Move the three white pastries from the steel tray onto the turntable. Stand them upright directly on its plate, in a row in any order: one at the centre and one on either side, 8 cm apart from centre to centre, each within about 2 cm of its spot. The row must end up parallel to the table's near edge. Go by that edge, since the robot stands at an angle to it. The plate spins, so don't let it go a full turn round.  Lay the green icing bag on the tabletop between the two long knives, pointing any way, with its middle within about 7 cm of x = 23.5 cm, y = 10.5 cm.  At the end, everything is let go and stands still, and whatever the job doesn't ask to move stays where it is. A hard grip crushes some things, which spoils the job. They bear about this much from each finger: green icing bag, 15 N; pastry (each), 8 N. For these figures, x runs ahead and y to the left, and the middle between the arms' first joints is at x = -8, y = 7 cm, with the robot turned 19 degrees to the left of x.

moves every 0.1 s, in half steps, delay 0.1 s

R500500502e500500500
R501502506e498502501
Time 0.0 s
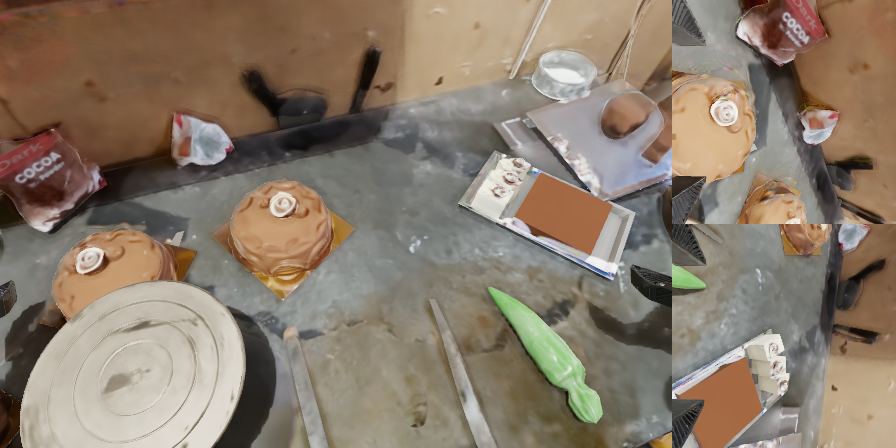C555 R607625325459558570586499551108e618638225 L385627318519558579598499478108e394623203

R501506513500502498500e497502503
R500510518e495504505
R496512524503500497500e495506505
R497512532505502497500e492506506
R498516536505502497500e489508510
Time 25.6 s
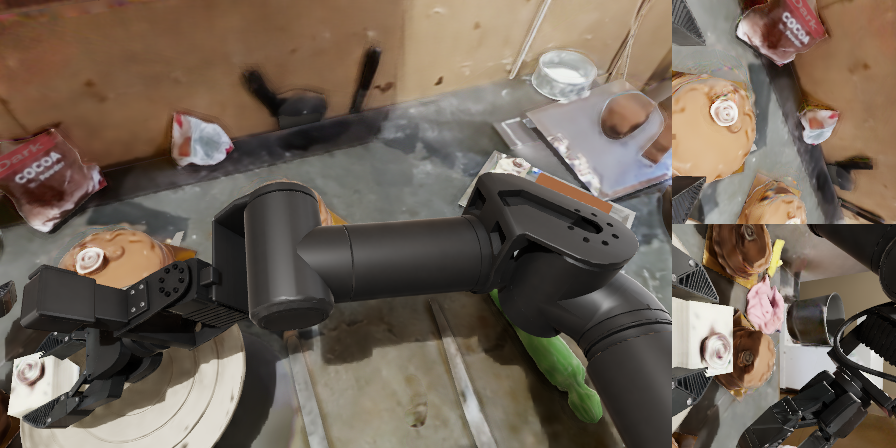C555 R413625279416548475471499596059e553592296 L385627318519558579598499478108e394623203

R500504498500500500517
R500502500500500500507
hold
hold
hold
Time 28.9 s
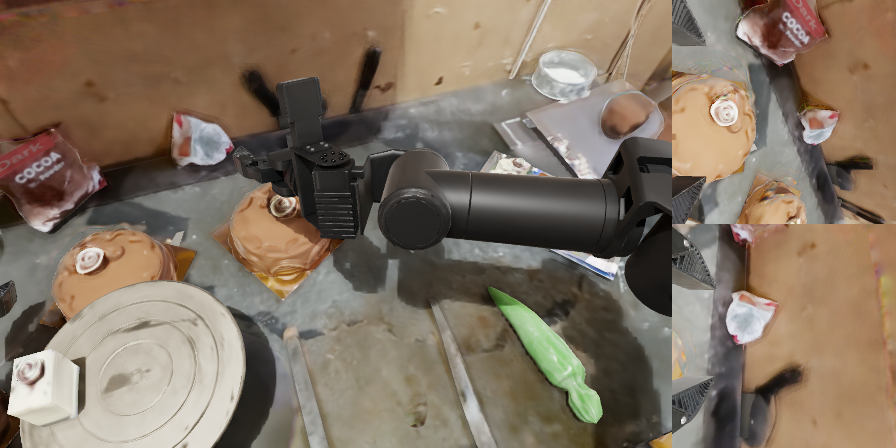C555 R480626379461545580592513538078e583585297 L385627318519558579598499478108e394623203

R698574567496560493500e529512492
R763576560496582493500e535514490
R706564542496560491500e529512490
R690558512496554491500e525512491
R730552493498570491500e527512490
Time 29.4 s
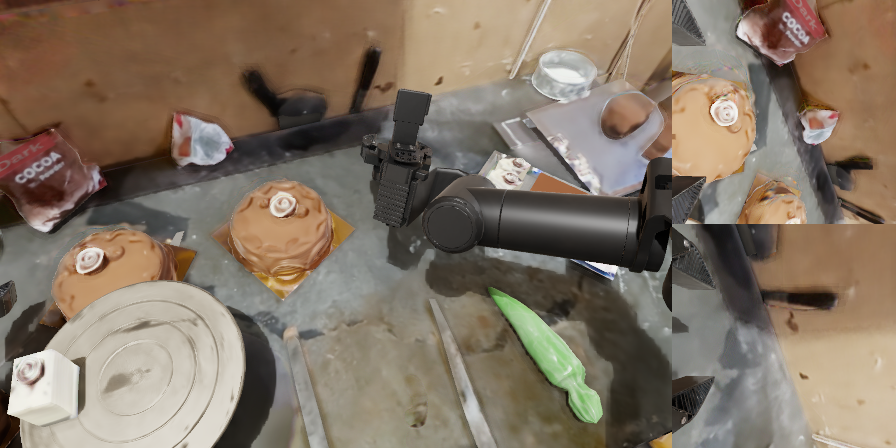C555 R534643396514549586598507480078e592588294 L385627318519558579598499478108e394623203

R767560475497578487500e536514486
R709546459496562489500e527512488
R649530461497544493500e521508491
R588516474499526496500e512504495
R536506488499512498500e504502499
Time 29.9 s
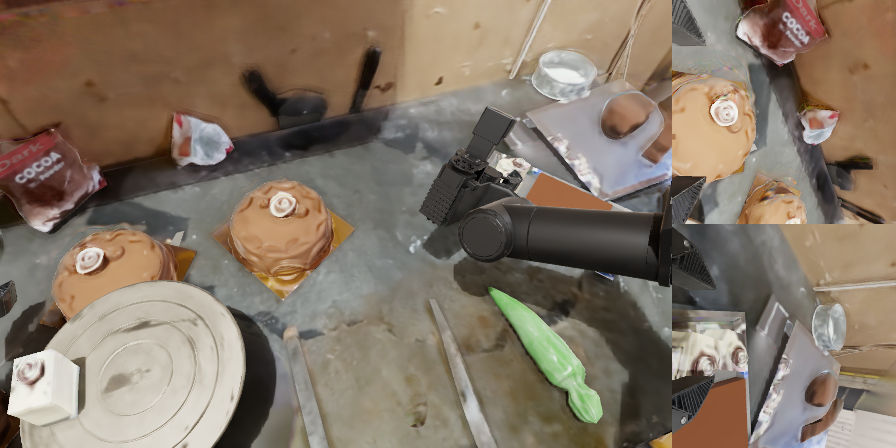C555 R583653389558548566575500434078e597590292 L385627318519558579598499478108e394623203

R507502497
hold
hold
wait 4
R506510501500504500500
R509522504500510500500
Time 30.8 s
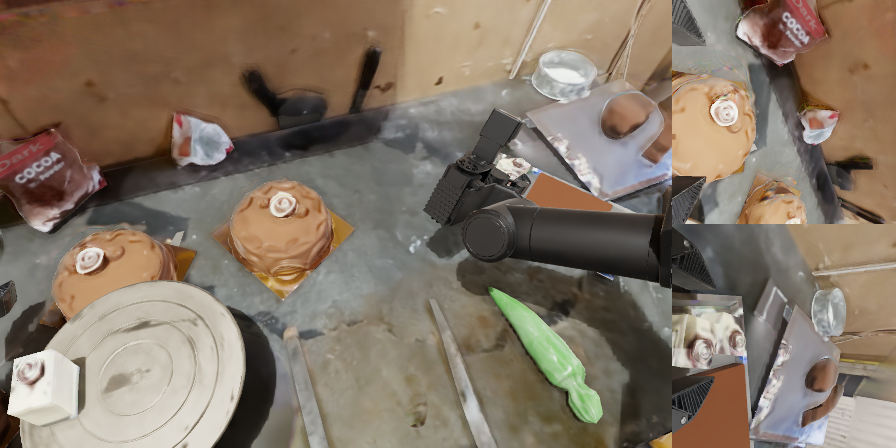C555 R587654388561548563572500430078e596592292 L385627318519558579598499478108e394623203

R511528505502512499500
R509528504502512499500
R511530505500512500500
R507520504500508500500e473502508
R507518506500504500495e475498509
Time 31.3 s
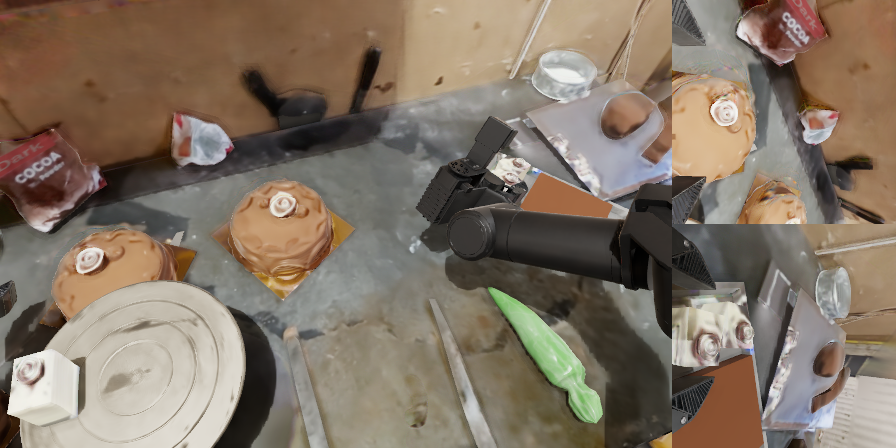C555 R589661389567548556564500423078e590596293 L385627318519558579598499478108e394623203

R510516511500504498495
R512520509502506499494
R511528507502506500494
R509530506500506500494
R507518506500504500494
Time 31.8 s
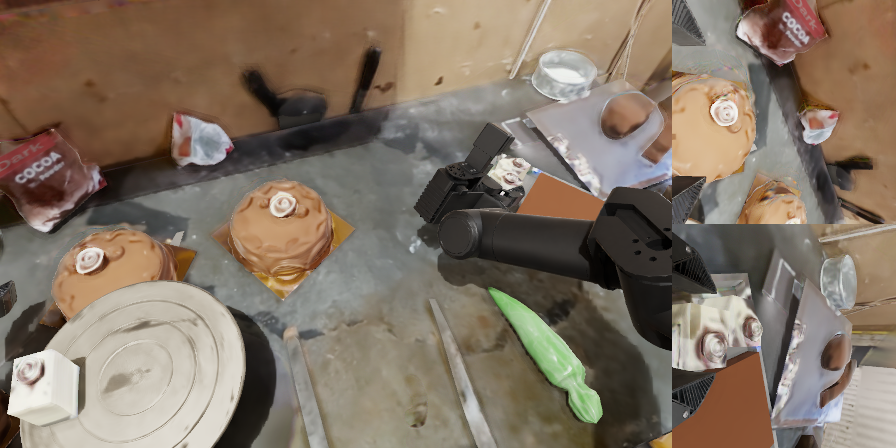C555 R592667391570547553560500420070e585599294 L385627318519558579598499478108e394623203

R501508502500502500494
R500502502500500500494
R498500501500500500494
R500500502500500500494
R500500502500500500494
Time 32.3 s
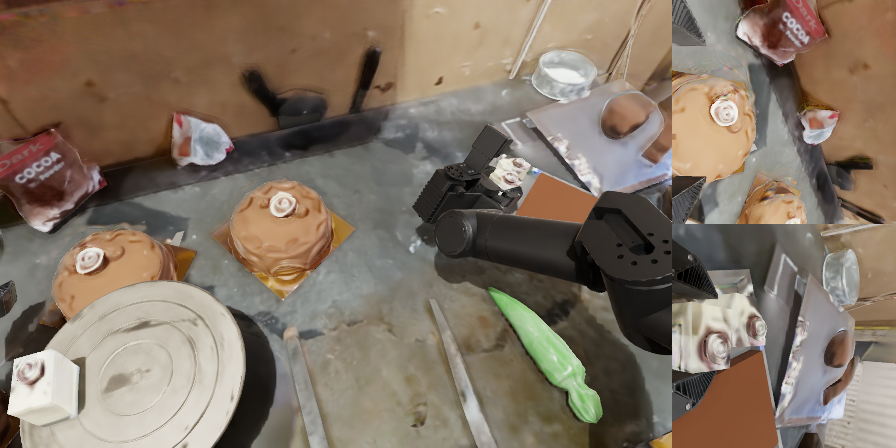C555 R592668391571547552559499420061e583600294 L385627318519558579598499478108e394623203

R500500500500498500494
R500500500500498500494
R502498500500500500494e495492503
R501498502502500500494
R500496502502500499494
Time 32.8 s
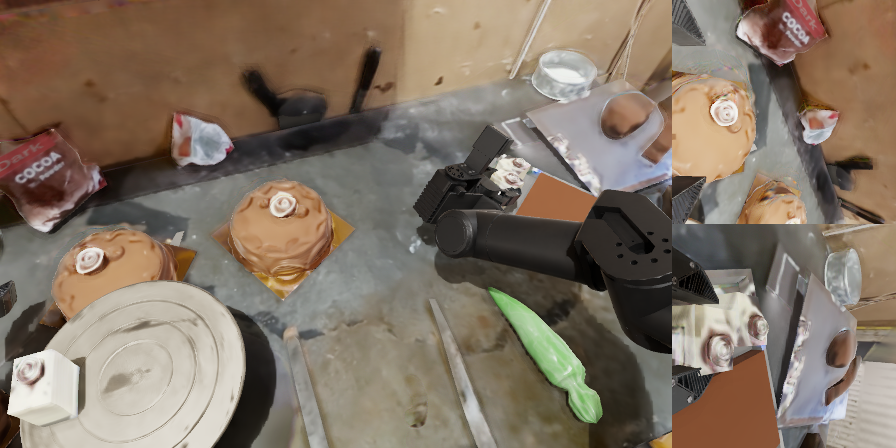C555 R592668391571548552560500420054e582600294 L385627318519558579598499478108e394623203

R500498500500500500494
hold
hold
hold
hold
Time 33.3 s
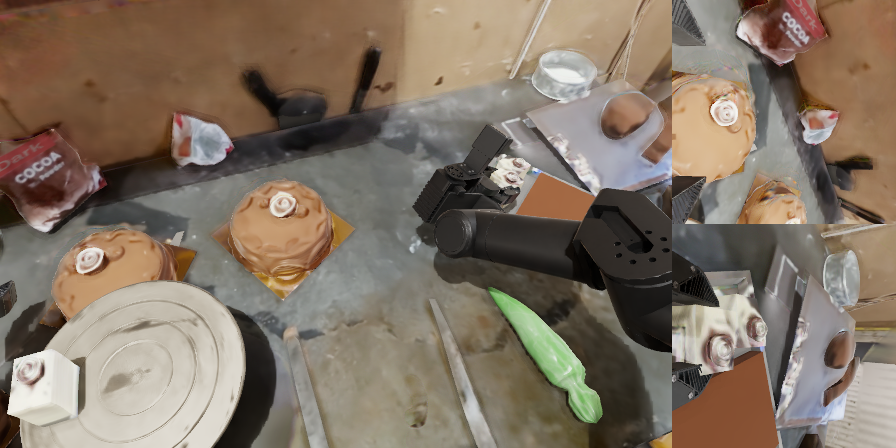C555 R592668391571547552560500420049e582599295 L385627318519558579598499478108e394623203

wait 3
R500494502
R500488500
R500470500
R499456498
R485428503500492498500
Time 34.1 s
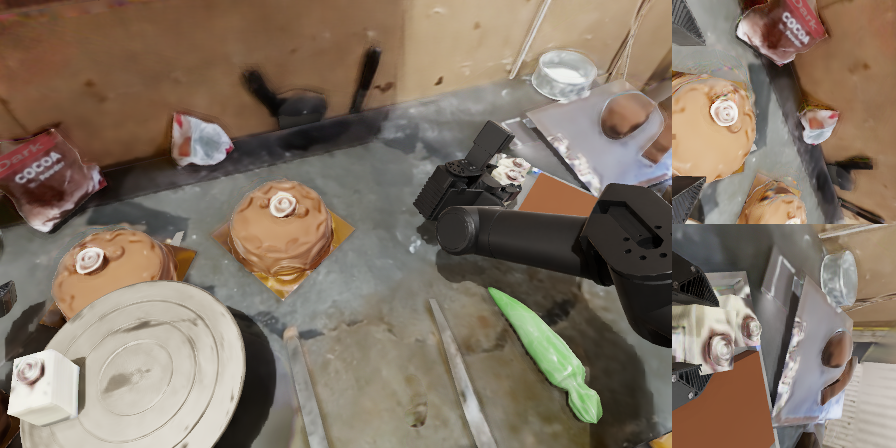C555 R591663391571548552560500420049e585594295 L385627318519558579598499478108e394623203

R474410506500484498500
R459404517502474500500e537416499
R447410523502466500500e534416494
R443412524500462498500
R445414524500462500500
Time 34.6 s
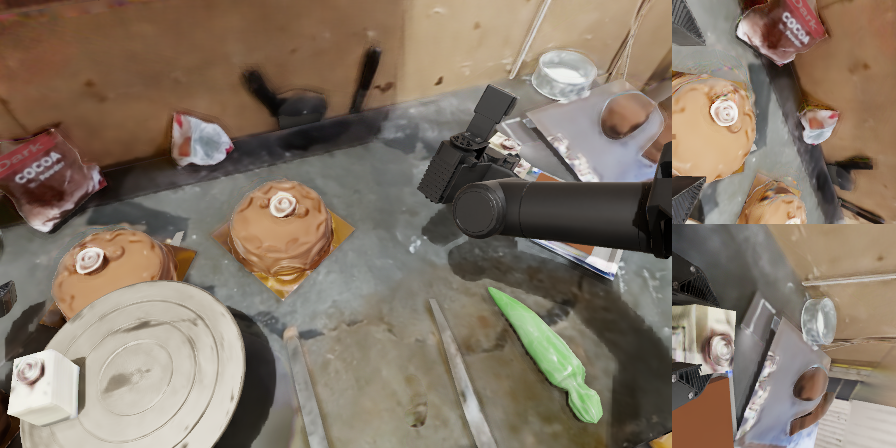C555 R582644394558547566575499434049e592580294 L385627318519558579598499478108e394623203

R445414524502462500500
R444414522502462500500
R448422521502466500500
R455426518502470500500
R468446513502480500500
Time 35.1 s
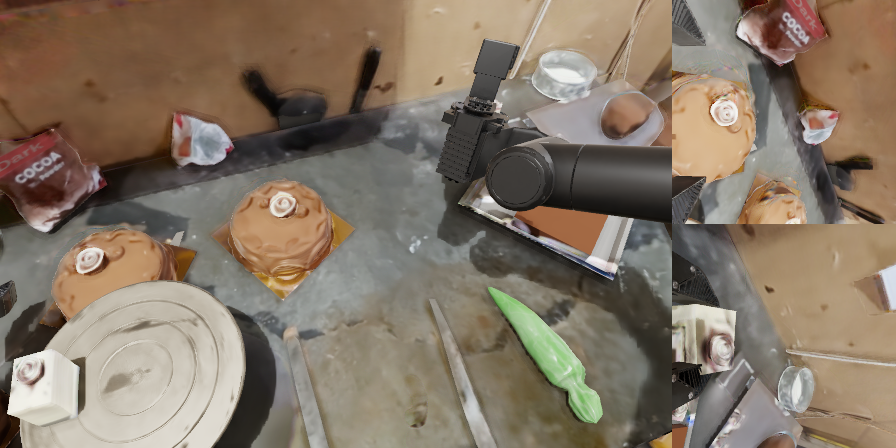C555 R566625400531548582594499465049e600567290 L385627318519558579598499478108e394623203

R479460509502486500500
R488482505500492500500
R498490501
hold
hold
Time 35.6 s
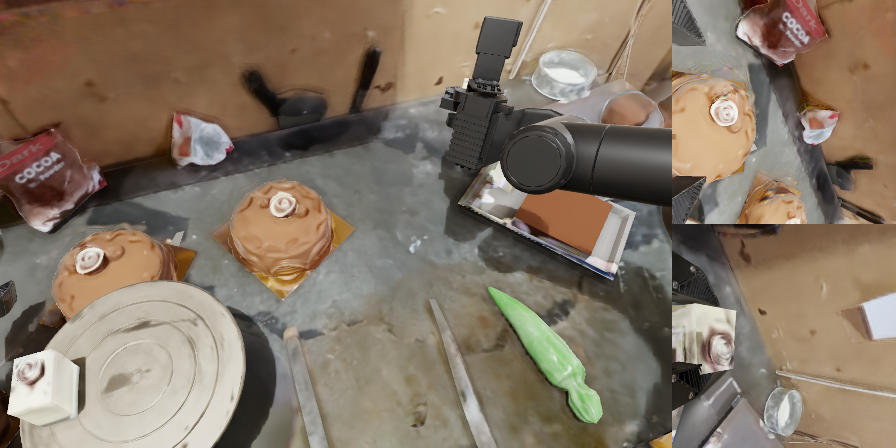C555 R564620401526547584596499471049e602564288 L385627318519558579598499478108e394623203

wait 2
R487500501500496500500e498502501
R456500504502486500500e493502504
R407500503502472500500e488506507
R358502493502456500500e481508512
R316502479503442503500e476510513
